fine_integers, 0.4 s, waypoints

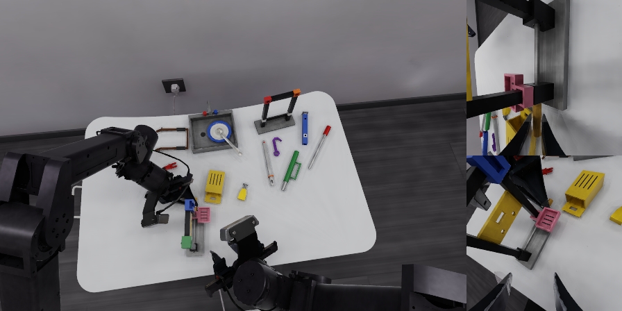R 187 10 76, 55 54 -64, 37 -84 -39, 43. L 309 70 30, -42 -62 -66, 8 70 -71, 9. Camera 135 -7 743, 37 -5 -93, -13 -99 0
18662,990,7593,-24410,-3037,-9134,4346,30876,6973,2979,-3361,-25476,10387,879

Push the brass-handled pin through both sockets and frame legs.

18563,995,7562,-24413,-3059,-9132,4309,30717,7008,2976,-3361,-25440,10388,0
